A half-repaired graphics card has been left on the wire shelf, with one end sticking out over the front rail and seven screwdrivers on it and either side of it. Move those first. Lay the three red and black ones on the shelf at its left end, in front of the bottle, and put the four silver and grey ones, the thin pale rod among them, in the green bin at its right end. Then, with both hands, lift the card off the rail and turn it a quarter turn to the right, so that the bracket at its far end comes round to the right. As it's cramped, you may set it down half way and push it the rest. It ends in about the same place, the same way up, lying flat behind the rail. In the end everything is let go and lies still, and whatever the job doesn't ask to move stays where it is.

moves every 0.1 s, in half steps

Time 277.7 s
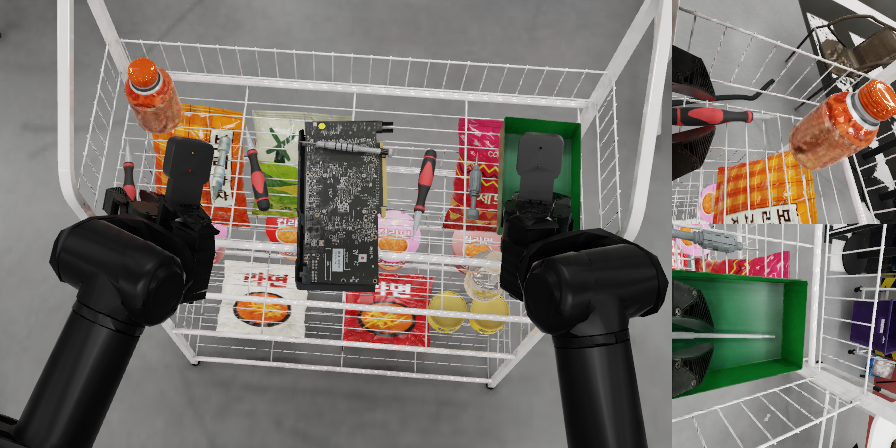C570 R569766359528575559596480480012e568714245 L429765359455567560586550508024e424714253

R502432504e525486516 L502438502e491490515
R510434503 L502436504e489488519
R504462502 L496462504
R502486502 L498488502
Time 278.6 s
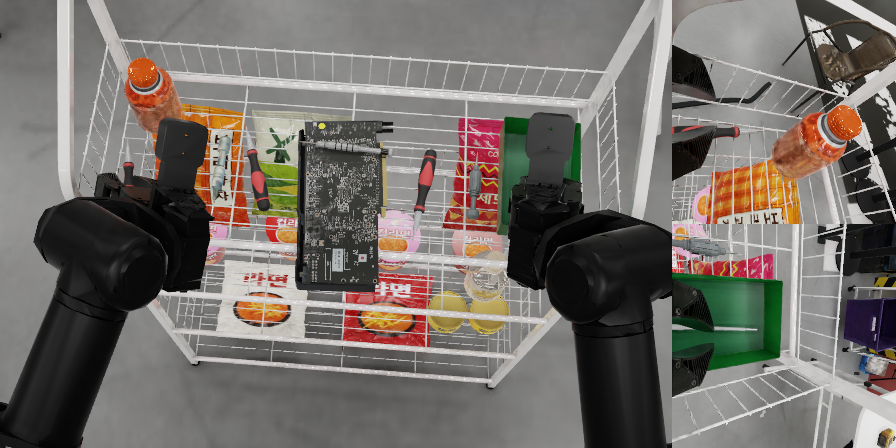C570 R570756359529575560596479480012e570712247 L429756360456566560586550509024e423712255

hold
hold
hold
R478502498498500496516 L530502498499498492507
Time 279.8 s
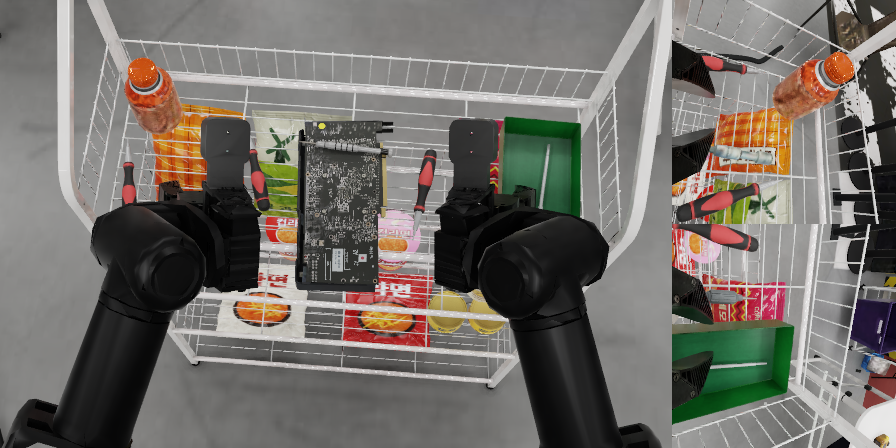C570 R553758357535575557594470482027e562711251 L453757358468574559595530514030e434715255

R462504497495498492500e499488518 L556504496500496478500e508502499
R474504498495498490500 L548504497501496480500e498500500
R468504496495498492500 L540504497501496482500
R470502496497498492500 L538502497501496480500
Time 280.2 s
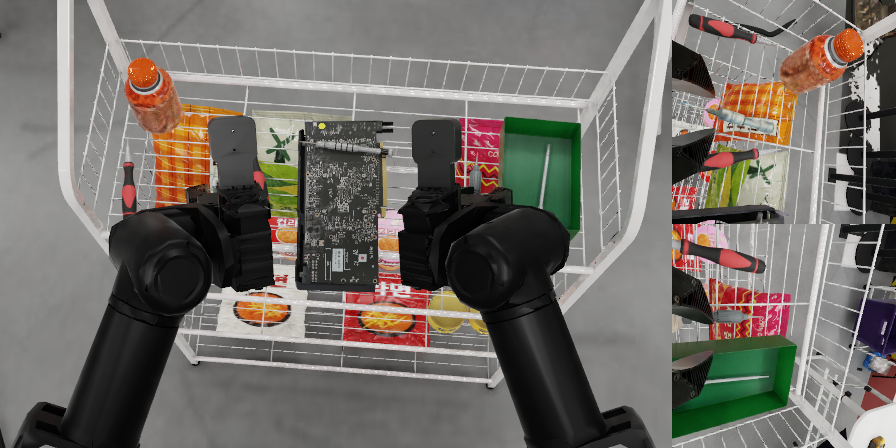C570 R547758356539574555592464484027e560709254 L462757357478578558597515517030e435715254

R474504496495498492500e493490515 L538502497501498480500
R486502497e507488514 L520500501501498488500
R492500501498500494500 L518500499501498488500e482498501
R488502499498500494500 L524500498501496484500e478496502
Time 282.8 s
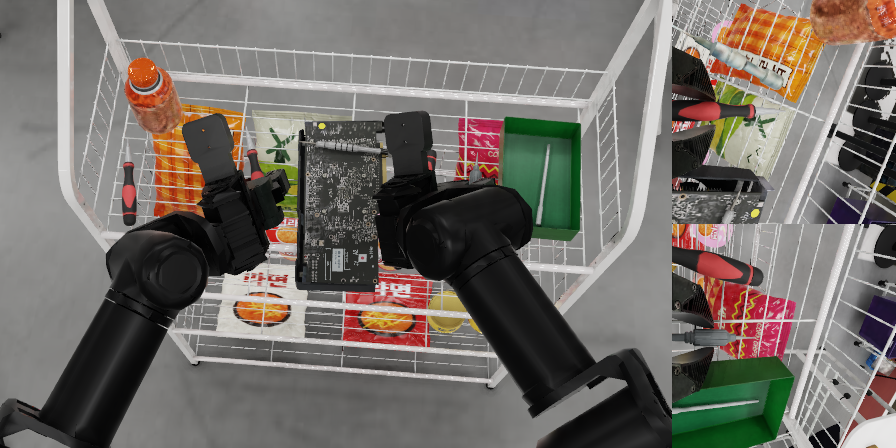C570 R547772365545572552587453489018e558698266 L472773367503580560595479523020e428713257

R500500500500500500481 L498500502500500502478
R498500500500500500484 L500500500500500502484
R498500500500500500484 L500500500500500500484
R498500500500500500484 L502500500500500500484
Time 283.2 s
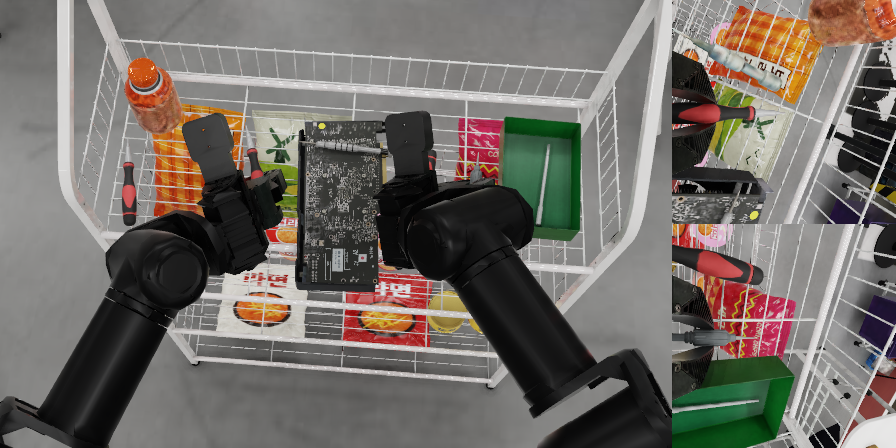C570 R548772365546572552587453489016e558698267 L472773367503580560595479523017e428713257

R492474501 L502474500
R484448501 L502448500
R478420508e513482515 L500416506
R476406508e511476519 L496402506
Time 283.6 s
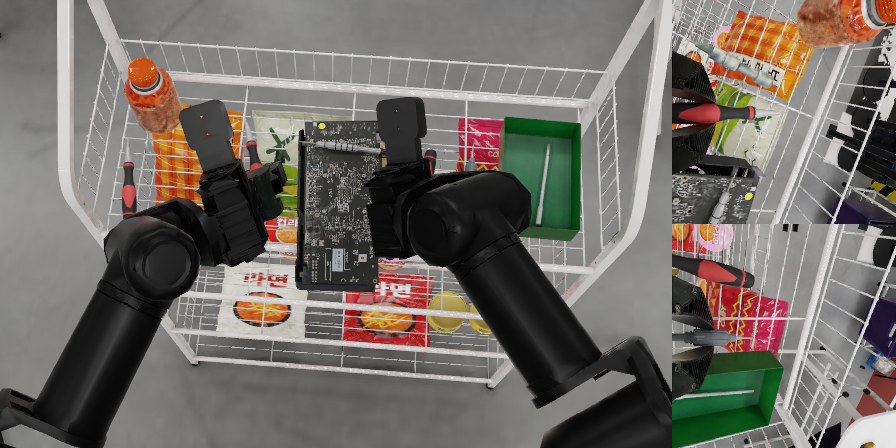C570 R544761364546573551588453489016e559696268 L473762366502581559595480523017e427712258

R491436509 L499434508
R494480504 L499476508e491492509
Le490494505
hold
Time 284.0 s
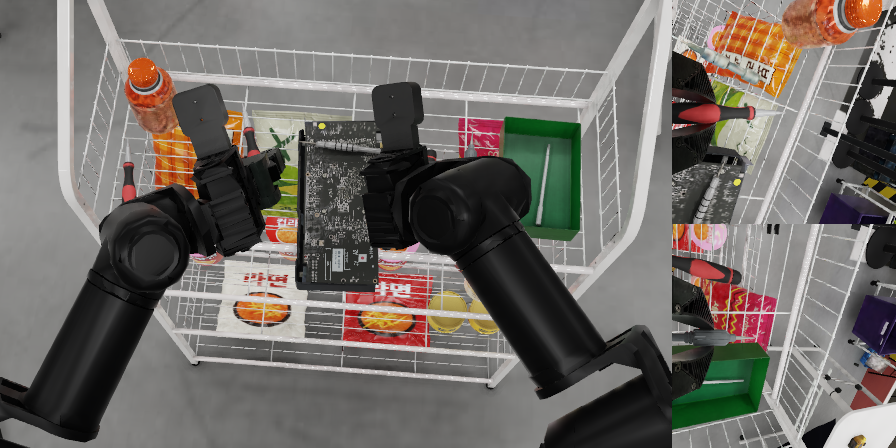C570 R543755365545572552587453489016e561695269 L473756367503580560595479523017e426710260

hold
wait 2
R518498501501500510490 L473498492497500514490
R536498504502500522490 L449498485492502529490
R553496506504500526490 L443494486492504535490
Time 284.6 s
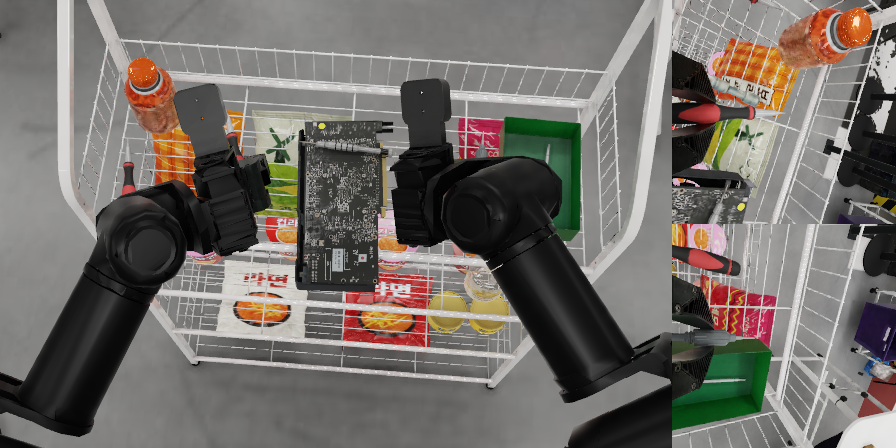C570 R548756365538576552592462489016e567696267 L465756365492582557597494523017e424709261

R544494505506498526490 L441494486494504534490
R546496503504498524490 L441498482494504534490
R546496503504498526490 L441496482494504534490
R548494505504500526490 L441494484492506535490
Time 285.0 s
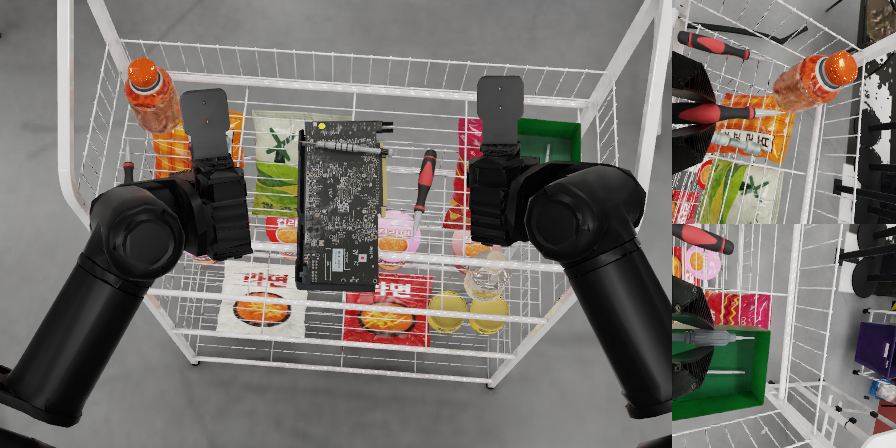C570 R557755366522581555598481490016e581697262 L452756361472580553596520520017e422707263

R548494503504500524490 L439494484492506535490
R546500505504500524490 L439496484494504534490
R548506503504500526490 L441498482492504535490
R536518502503500516490 L447514490494502528490
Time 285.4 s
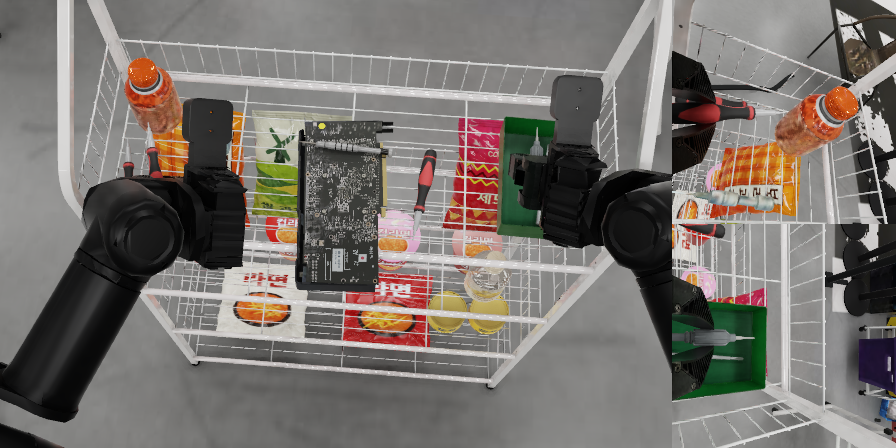C570 R566756367507582557599499490016e590696257 L439755358454573551588544516017e422706264

R526528500 L459532493495500518490
R506538500 L474544502497502510490
R506540500 L491552509
R502540498 L499552514e522506500
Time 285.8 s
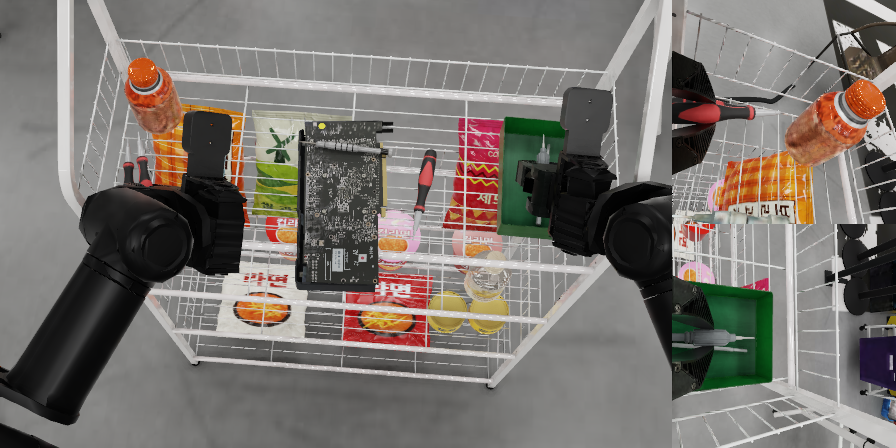C570 R569763367506582557599500489016e591697256 L434763360450570550585550515017e422706264

R500540498 L501550514e526506502
R500536498 L506542506
R498528498 L500530502
R498518498 L504516504
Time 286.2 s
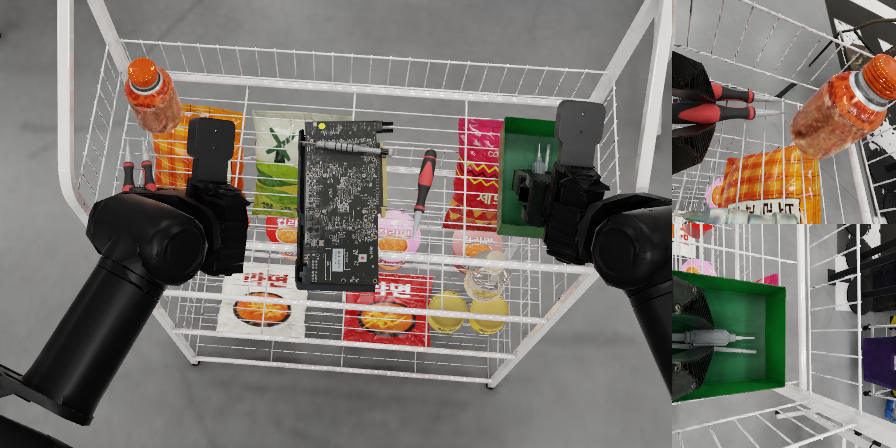C570 R569769367507582557599499489016e590698255 L434771361450571550585550515017e425707264

R498510498 L504510502
R500504500500500500514 L504502502500500500514
R500502498500500500507 L504498500500500500510
R497490490500498500505 L510490493500500500508
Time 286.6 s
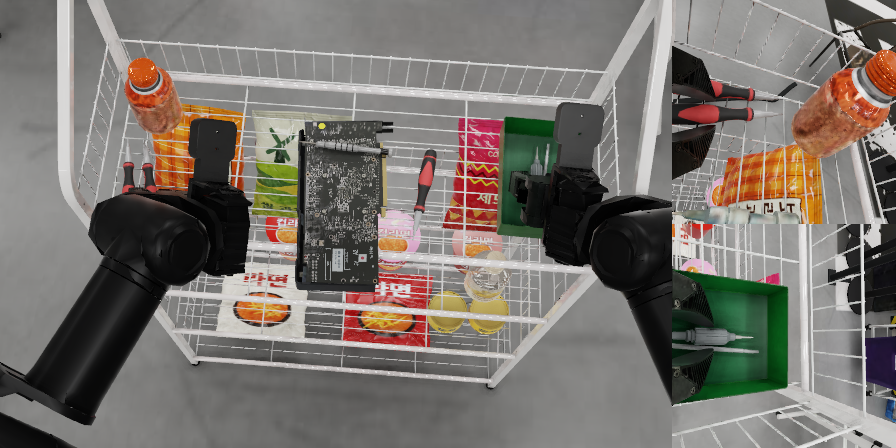C570 R568770366506582557599500490023e590698255 L435771361449571550585551515024e426707264

R497478484 L517482487
R501462492 L515464489
R500452498 L508448495
R500444504 L502438502e512504499
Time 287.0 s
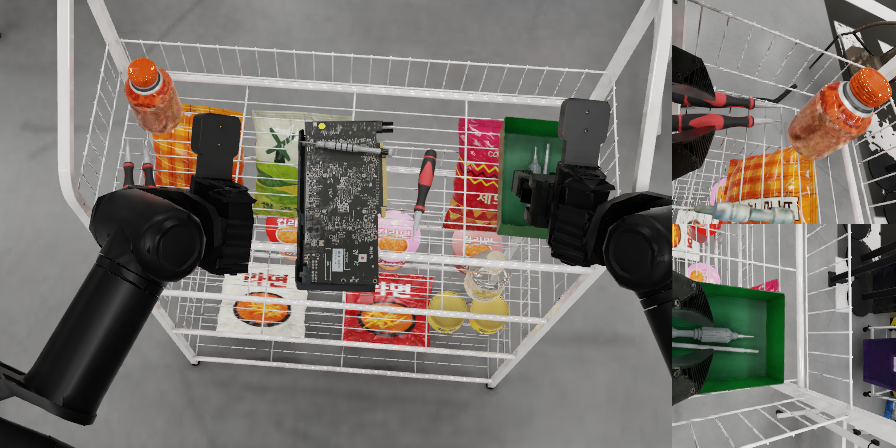C570 R568762364506582557599500490023e593698254 L436763359449571549585551515024e426708264

R502444504 L502438504e516504503
R502466504 L506466502
R502488504 L502490502
hold
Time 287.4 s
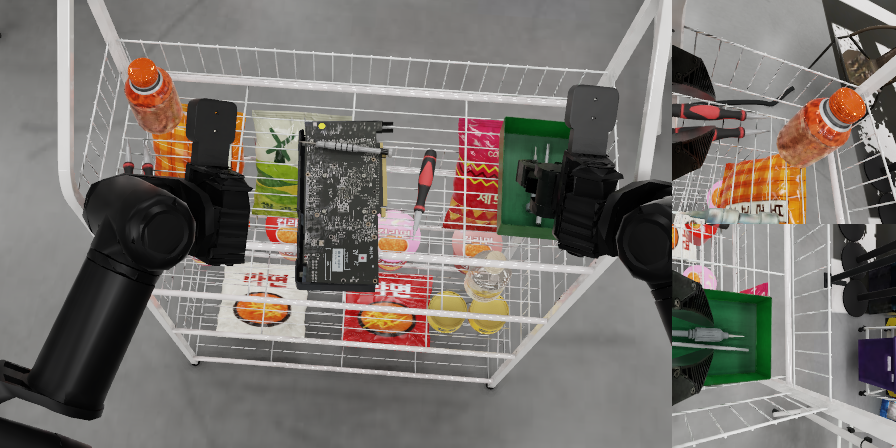C570 R568757365506582557599500490023e593696255 L436757360450571550585550515024e428708264

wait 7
R470496502502486498500 L517502507500502494500
R438490504504472494500 L533502514499506490500
R450490503504480496500 L525500512502504494500
R450490503504484496500 L519500511502504494500
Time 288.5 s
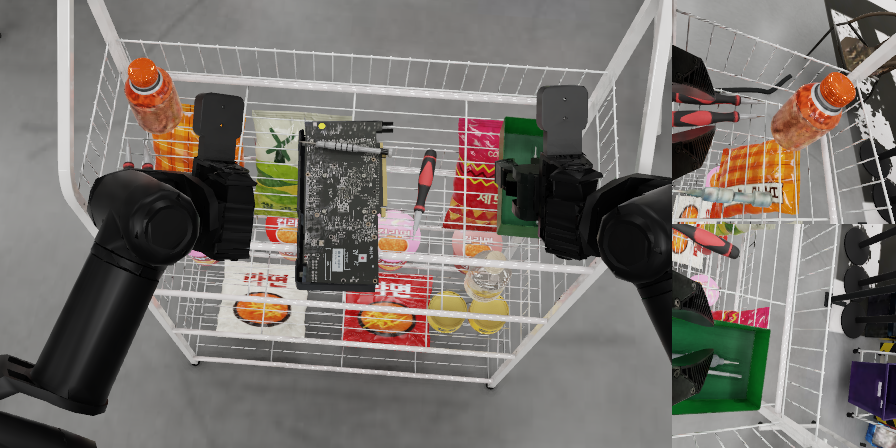C570 R560755365501580559600496504023e593695256 L441757362455573551588545512024e429707265

R438492504504480496500 L523502510499504492500
R420488506504476496500 L523500514499504492500
R456492503502486496500 L517502509
R454492503502484498500 L515500509502502496500
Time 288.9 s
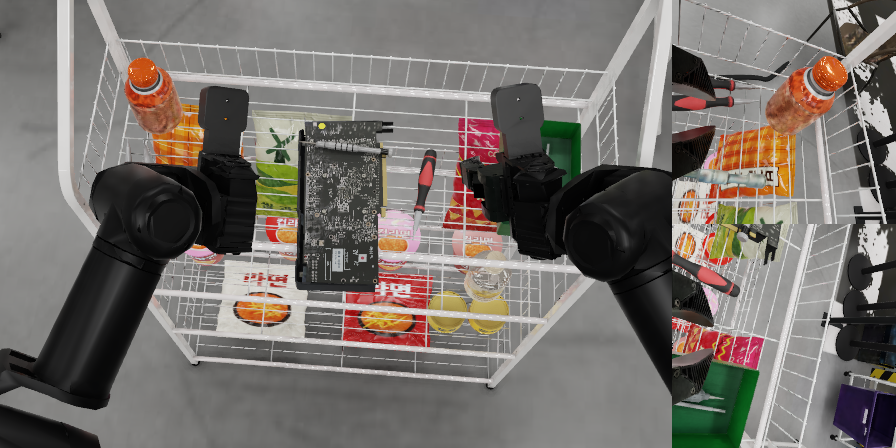C570 R548754366495579561598493517023e590694259 L445757364460575552591541510024e429706267

R440492504504478496500 L523502510501504492500
R434490505504478496500 L521500513499506492500
R434490503504474496500 L521500513499506492500
R430490505506470494500 L523500512501506490500
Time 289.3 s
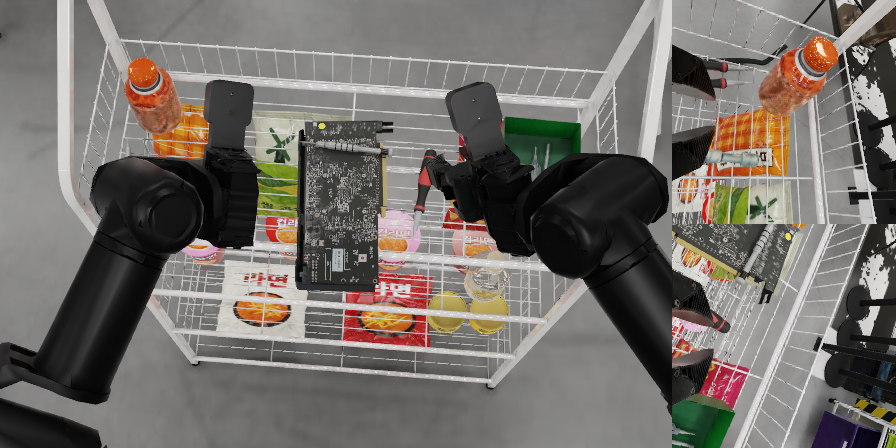C570 R535752367487578561593489534023e588692263 L451757366468578554594534506024e430705268

R452492503504480496500 L515502509500504494500
R456492503504478496500 L511500509500504494500
R450492505505470492500 L519500511501506490500
R444490504505466492500e489482519 L519502513501506488500
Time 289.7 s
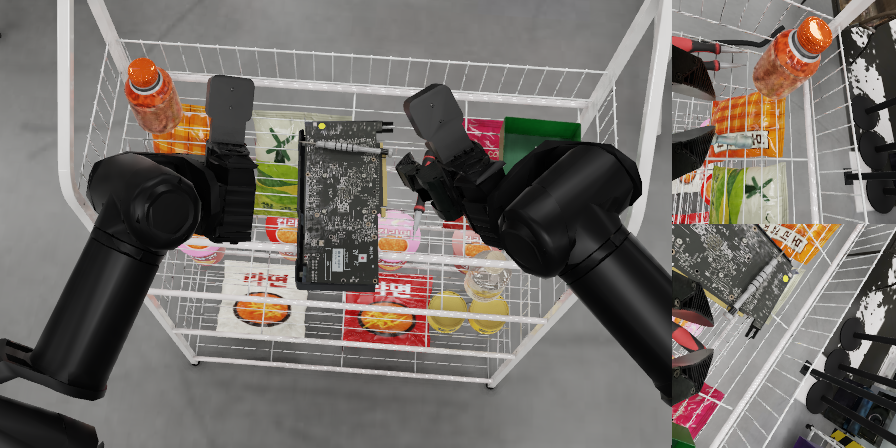C570 R525751368478577560584484552023e586688267 L455758368476580555596527502024e429704268

R446490504506464494500 L517504513501506488500e479486509
R454494501506466494500 L509508513501506490500e474486508
R462494503505466492500 L503512514499506492500
R470500504505466492500 L503512512499506490500
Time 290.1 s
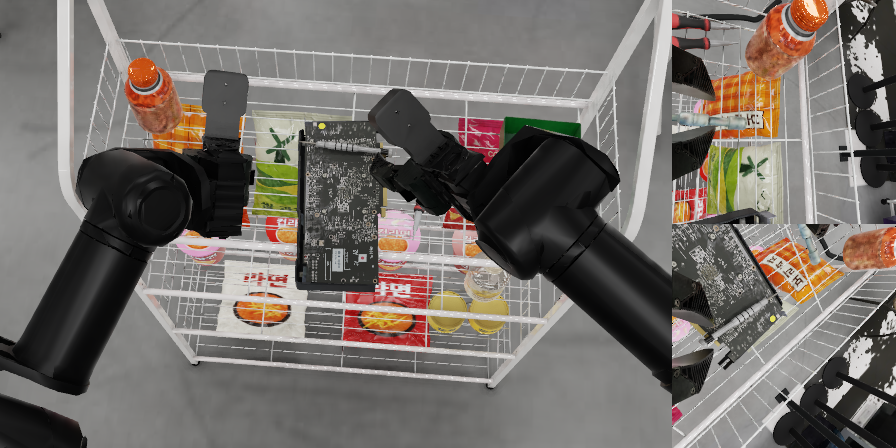C570 R514749368466576555566478571023e585683270 L459759370486582556598518497024e425702269

R474504508507466491500 L497510512501506488500
R490508505504482494500 L491508509502504494500
R492510507502482496500 L492510505500504496500
R486510507504474494500 L500512504499506492500
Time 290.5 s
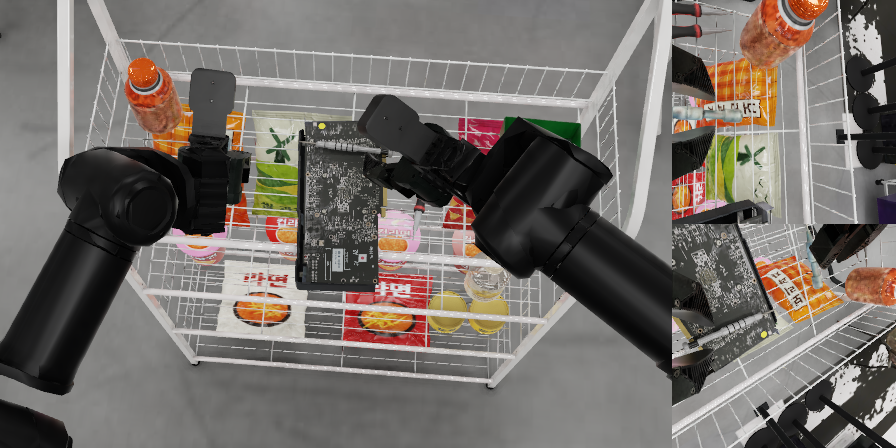C570 R511751369460576551551473582023e585680272 L460761372495582557599511493024e422701269

R494510506504482494500 L492508507
R492508507504482496500 L492506507502502496500
R492510507504476496500 L496508506501504492500
R494510506504478496500 L490508505500504494500
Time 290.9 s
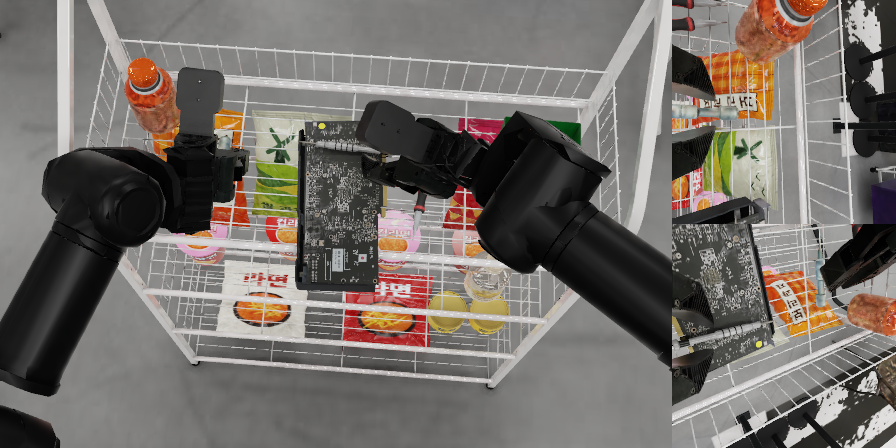C570 R510753370454576546536469588023e584678273 L459762373501582557599505490024e419701269

R496510506504476494500 L494510504499504492500
R492512505506470494500 L494508506501506490500
R498508506504482496500 L490506505
R502506504 L490506501
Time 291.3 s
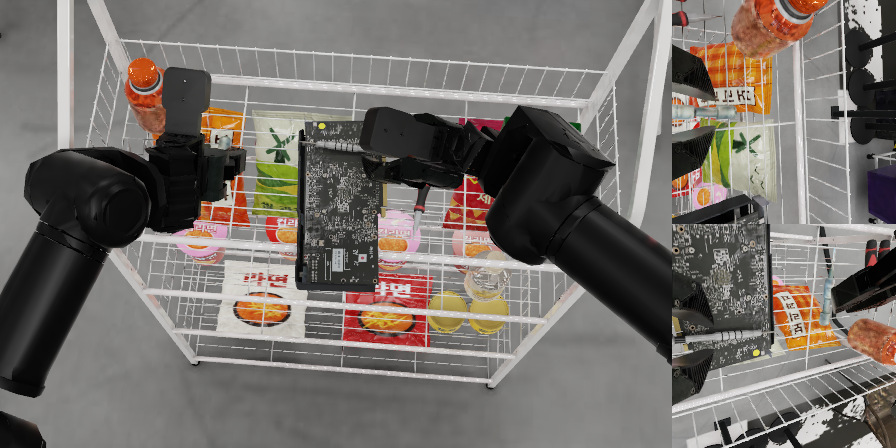C570 R509755371451577541522466591023e582677275 L459763374507582557599500487024e417700268

R498498502 L498504500
L496504500
L496504500
L496504500
hold
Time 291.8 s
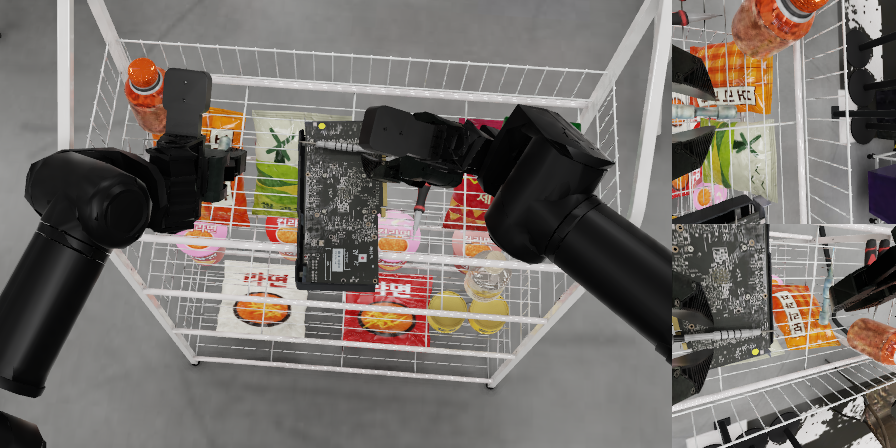C570 R509754371451577541522466591023e582677275 L459764374507582557599500487024e417700268

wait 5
R496504500 L500504502
R492510503 L502510506
R492514505500498500500 L505510508500498500500
R496516504 L507508510
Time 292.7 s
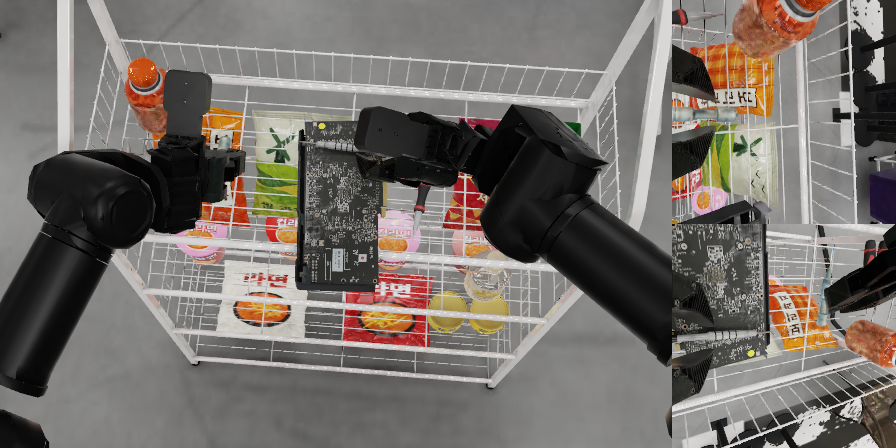C570 R507756372450577540521465591023e580677275 L459766375506582557599501488024e418700269

R498514504 L507508512
R494514502 L505510510
R494514502500498500500 L507508510500498500500
R494514502 L505508510
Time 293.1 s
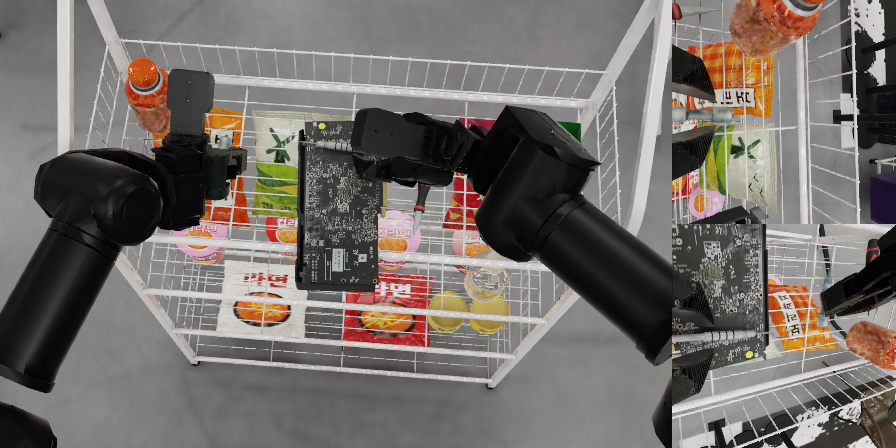C570 R506758372450576540520465592023e577678276 L459768376506582557599501489024e419700270

R496516504 L507508510
R494514504 L505508510
R494514504 L507508510
R494514504 L507508510
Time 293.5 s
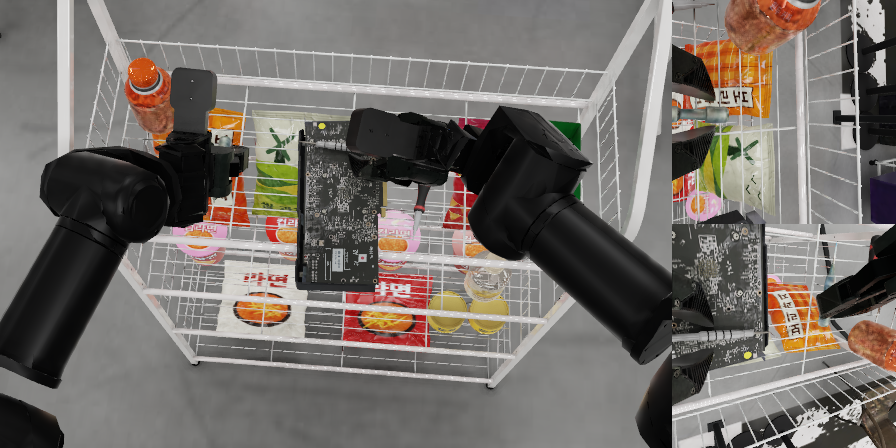C570 R505760374449576540520465592023e574679276 L459771378505582557599501489024e421699271

R494516504 L507510510
R496516504 L505510510
R496512502 L505506508
R496510502 L504504506
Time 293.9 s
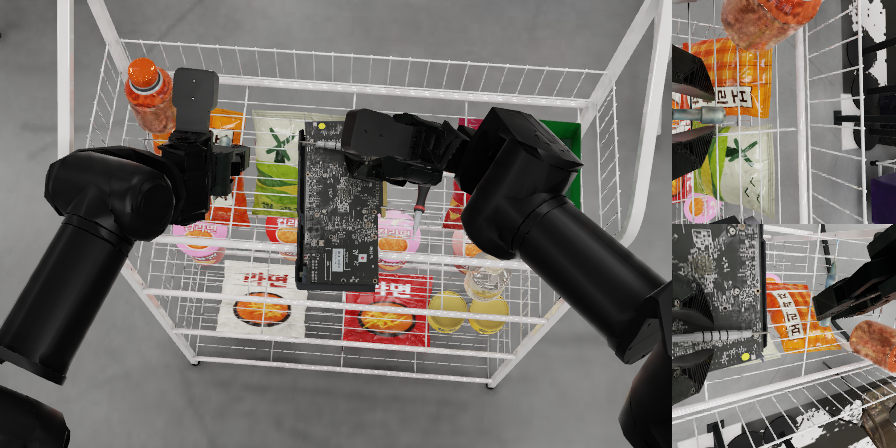C570 R503762374450576540520465592023e571680276 L459773379505582557599501489024e422699272

R494510504 L506502506
R498510502 L506500506
R502508500 L506496504
R504510498 L506496502
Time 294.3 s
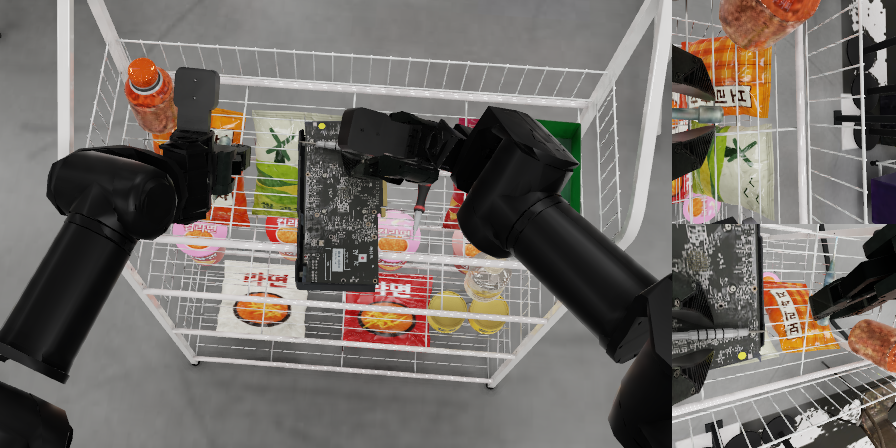C570 R502762375449576540520465592023e569680277 L459774380505582557599501489024e423699272

R500500500 L500500500
hold
hold
hold
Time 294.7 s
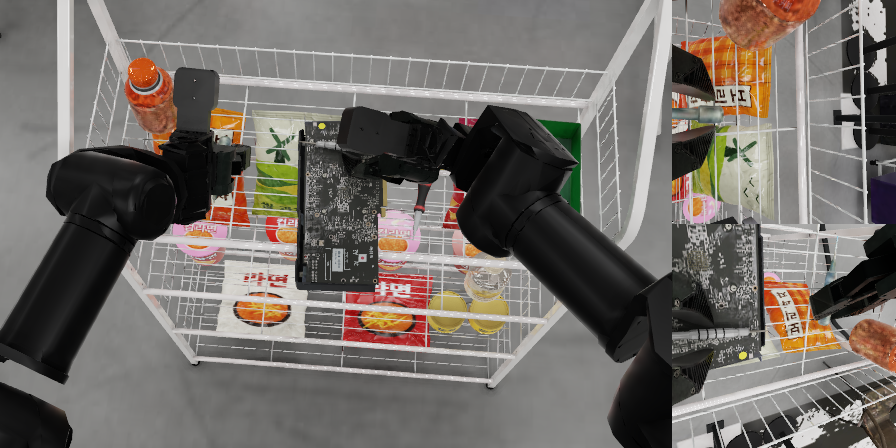C570 R503763375450577540520465592023e569680277 L459774380506582557599501489024e423699272

R500502500500500502477 L500500500500500500475
R500502500500500502477 L500500500500500500475
R500484500500500500485 L500474500500500500483
R500464500500500500492 L498448498500500500486
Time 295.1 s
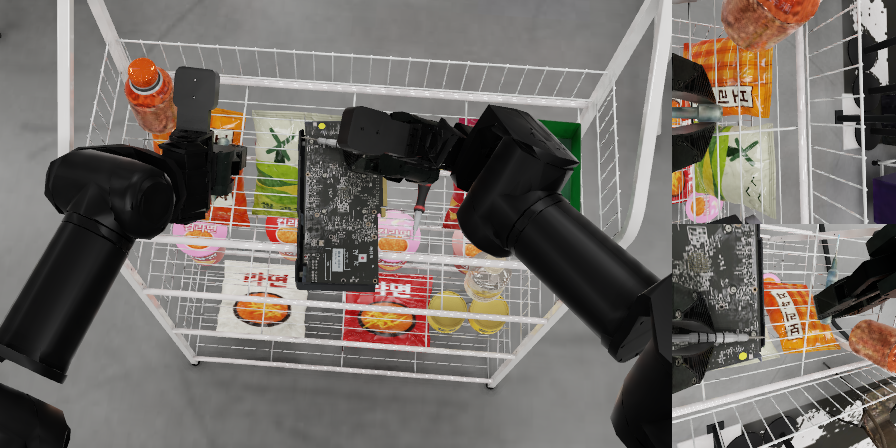C570 R503761375450577540520465592009e570680277 L459771379505582557599501489014e422698272

R498442502502500500492 L500416506502500500486
R496434502502500502492 L501400508502500500486
R494454502 L503432510
R498484502 L501472508
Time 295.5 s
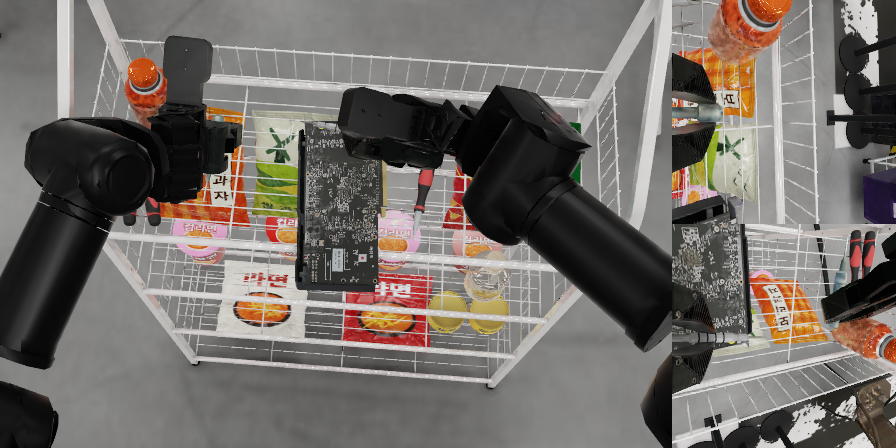C570 R502751375449576541520465591009e575676277 L459757380505582557599501489014e420696274

L500498500
hold
hold
R524502496496516504492
R550502493494532506492
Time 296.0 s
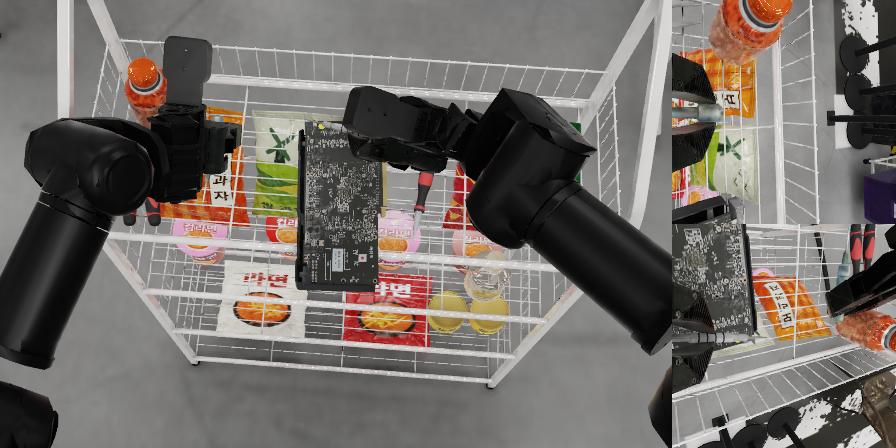C570 R507752375452576544529467590009e578676276 L459757380505582557599501489014e420696274

R557502490494536506492
R547498487495534508492
R549500489495534510492
R553500490495534508492
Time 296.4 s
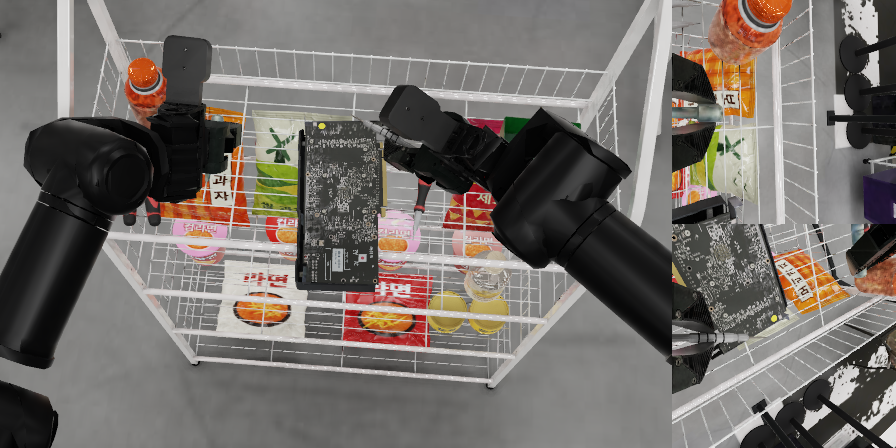C570 R519753373460576552554473580009e587679271 L459757380505582557599501489014e420696274

R553502490495536508492
R551498490495536508492
R555502488495536508492
R556500492495536508492e512534471
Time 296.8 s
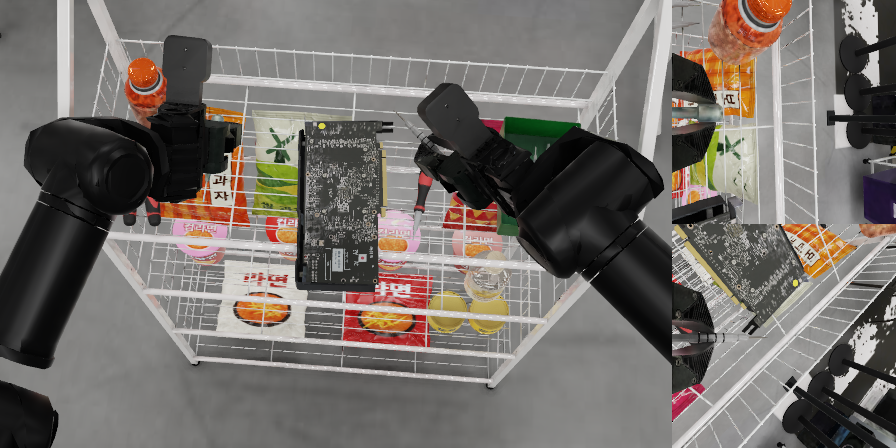C570 R531753371471576558575480563009e591684267 L459757380505582557599501489014e420696274

R557502490495536508492e508534473
R553502490495536510492
R557502490495536508492
R560502492495536508492
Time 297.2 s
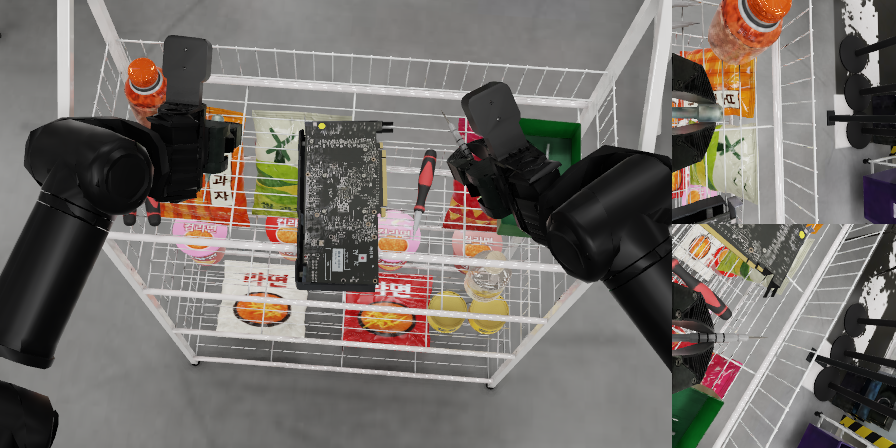C570 R543754369483577561590487541009e593690262 L459757380505582557599501489014e420696274

R557502490495536508492
R559504490493538509492
R555504490493536509492
R558504492495536508492
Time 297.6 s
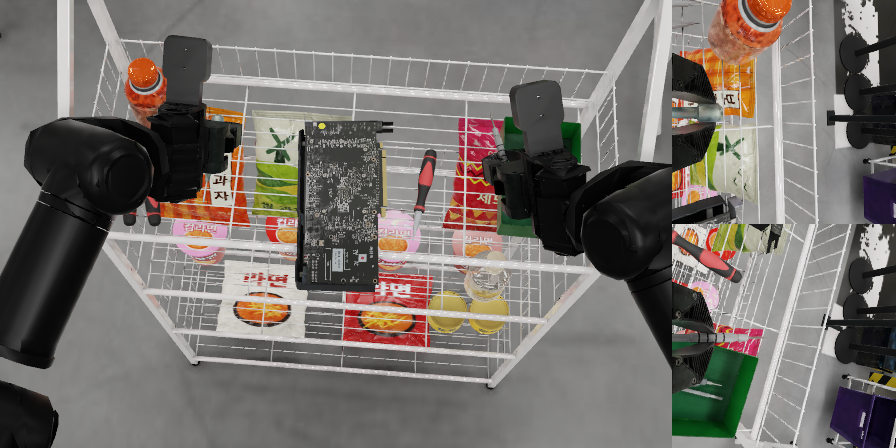C570 R555754367495579560599494516009e592694258 L459757380505582557599501489014e420696274

R557504490495538508492e481532483
R557506490495538508492e477530486
R543522491495528508492
R540536493496520506492
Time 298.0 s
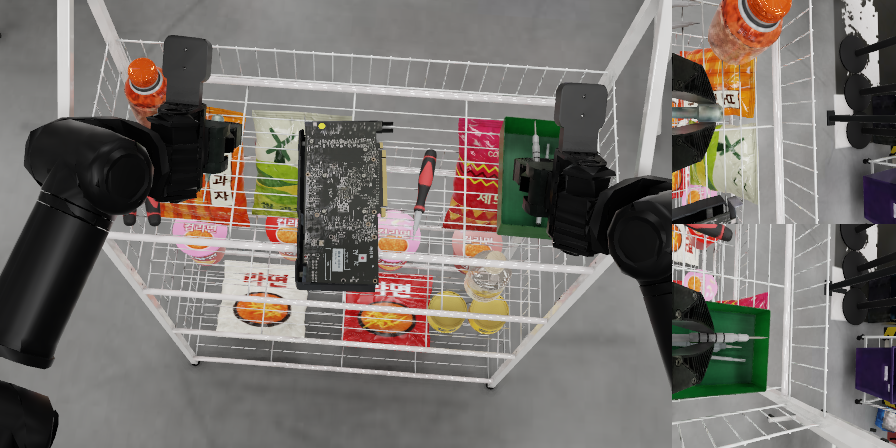C570 R566757365504582558600500493009e589699255 L459757380505582557599501489014e420696274

R520548495498510502492
R508556497
R498546498
R500532498
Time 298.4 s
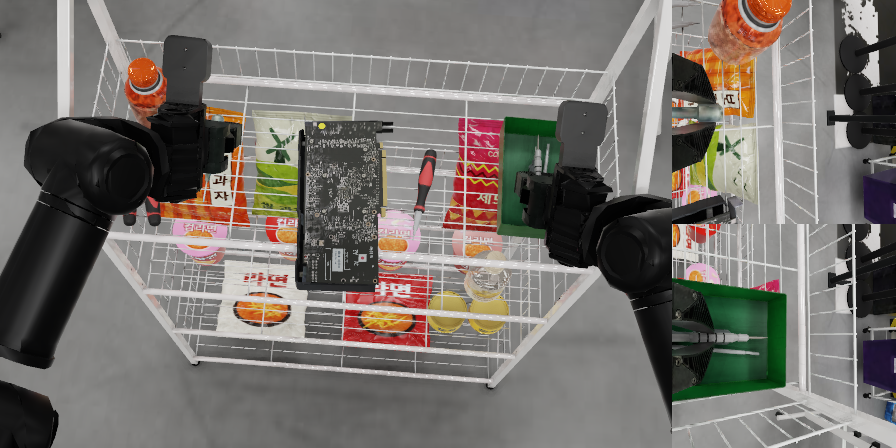C570 R568766365506582557600500490009e589701253 L459757380505582557599501489014e420696274

R500516500
R498510498
R500504500500500500514
R500502498498500500510
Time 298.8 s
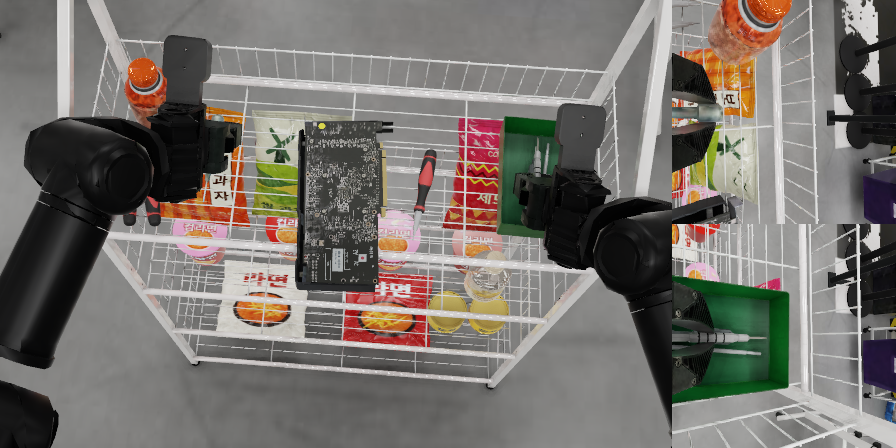C570 R568768365506582557600500490013e588701253 L459757380505582557599501489014e420696274

R499490490498500500508
R497478486
R499468492
R502464498
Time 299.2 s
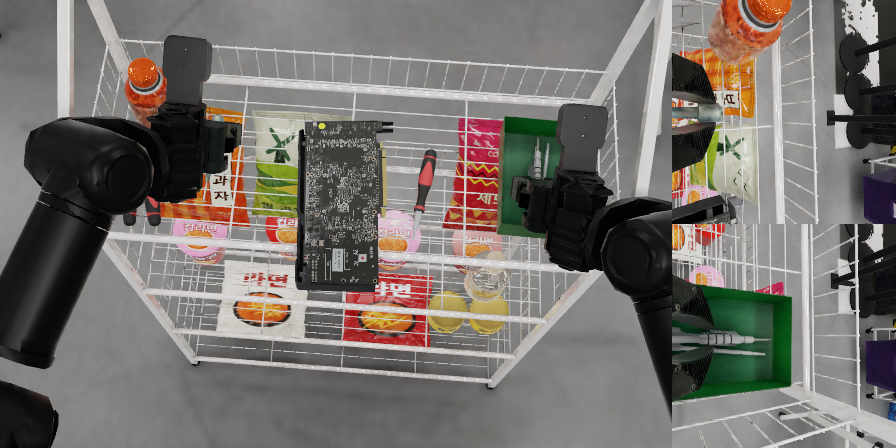C570 R567763362505583556600500490018e589701252 L459757380505582557599501489014e420696274

R502458502
R504458504
R502474504
R502490504
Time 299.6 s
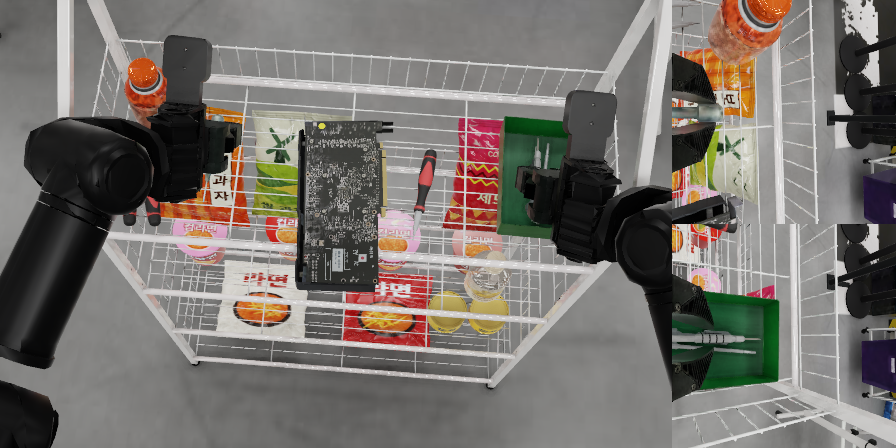C570 R567757363505582557600500490018e590701253 L459757380505582557599501489014e420696274

hold
hold
R473492492503502512519 L522482492499498488490
R443484486506502522519 L543462487496498476490
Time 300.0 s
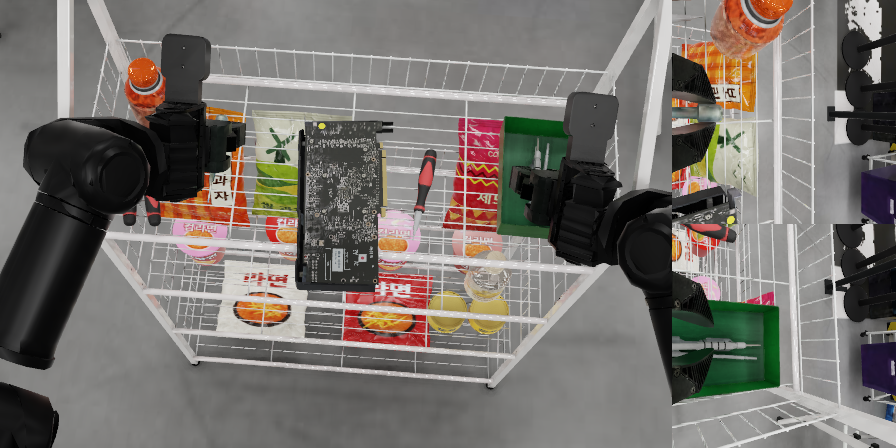C570 R564756362501582558599506489026e589702251 L462755379510582556599495490014e420696273

R451490487503500518514 L537468491499500480490
R453488489503500516506 L532476492501500484490
R443482486503502518500 L541480485499500482490
R429482481503500518500 L547474487499500480490
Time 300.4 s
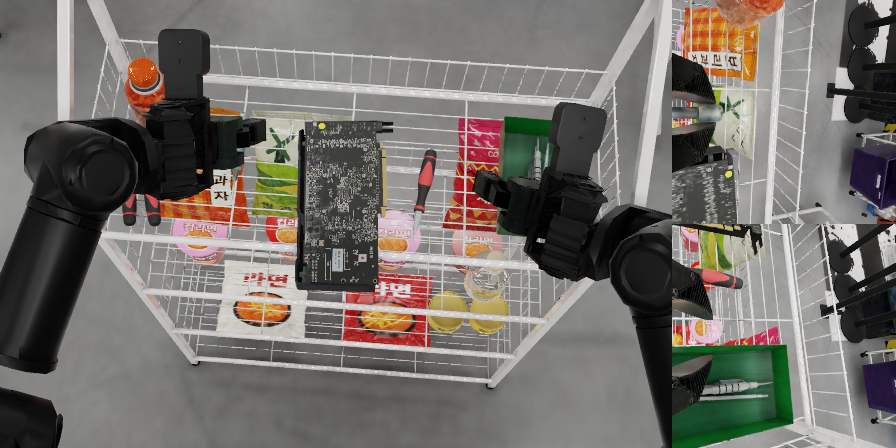C570 R552753359491580559598519489036e587706248 L471749376521580556598481490014e421698272

R455488489503500512500 L532482492499500486490
R457488489503500512500 L527494490499500486490
R443484486503500518500 L535498488499498482490
R429482483503500520500 L543498485499498480490
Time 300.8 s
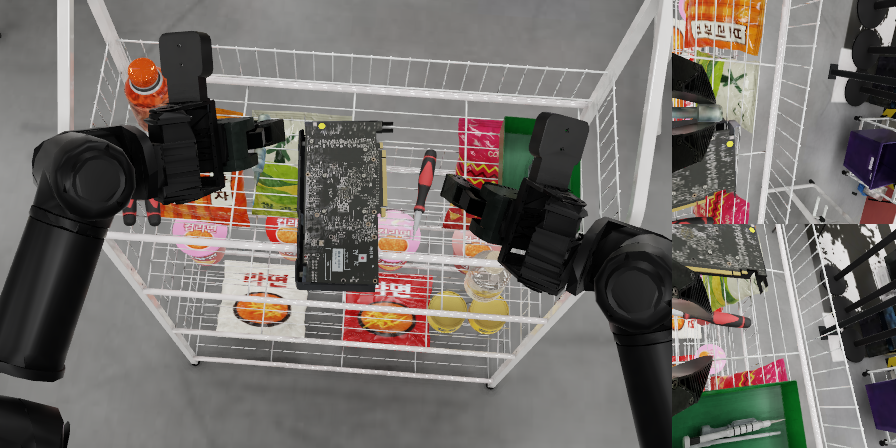C570 R540750356482577561595530490036e583710245 L478747374530578555595470491014e422700270

R457488489503502512500 L529498490499500488490
R455488489503500514500 L526498492499500486490
R443484486503500518500 L534498492499500480490
R433482483503500520500 L535502488496500478490
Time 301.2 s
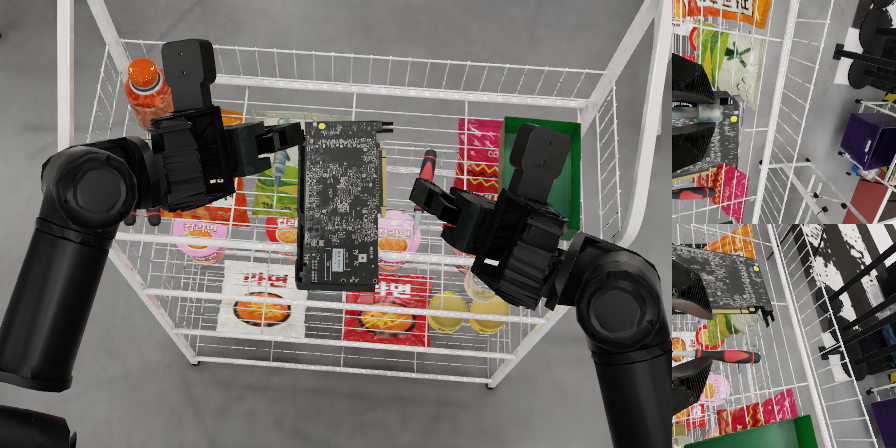C570 R529748353473573562591541491036e579713241 L484746373539574554591458491014e423703268

R433482483504500524500 L535502488496500476490
R433482483504500526500e496512474 L533502490498498474490
R453488487503502518500e509504483 L523504490499498480490
R455490485503500518500 L523502490496500478490
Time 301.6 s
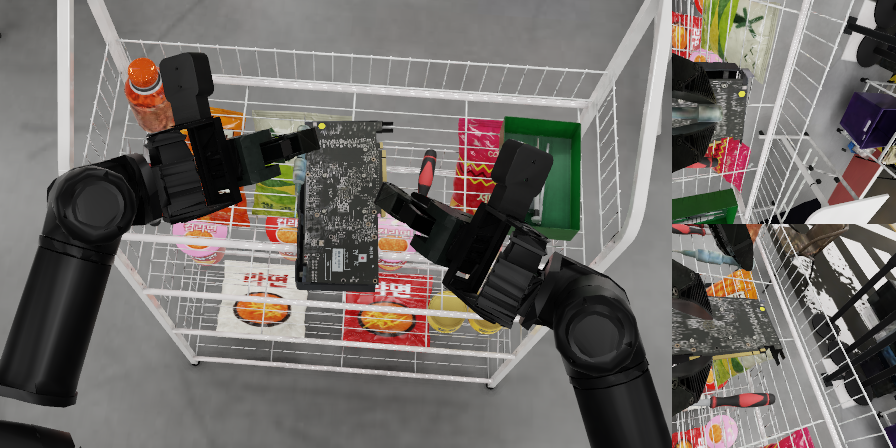C570 R517744350463566565583555491036e577715237 L491746371551568553582444492014e424706265

R443486484504500526500 L530498492498500472490
R441488484504500532500 L525504490496498470490
R449488489506502532500 L525506488496498468490
R462498503504502528500e507504481 L520504493496498468490e491508485
